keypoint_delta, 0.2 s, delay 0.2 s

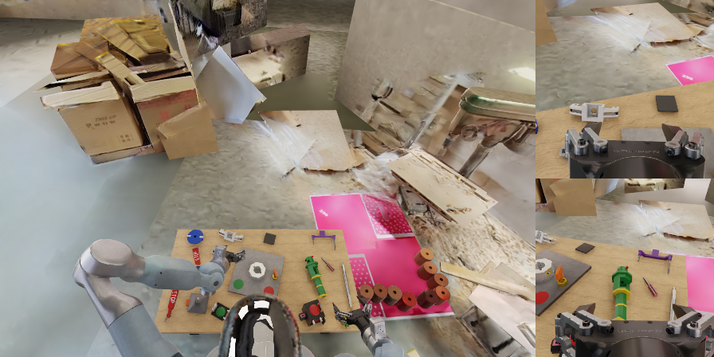R 334 1114 369, -20 57 79, 97 -1 25, 104. L -122 1126 594, 20 66 72, 97 0 -26, 83. Camera 1676, 2 74 68, 100 -2 0

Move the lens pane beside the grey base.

L532530527496502500505502498
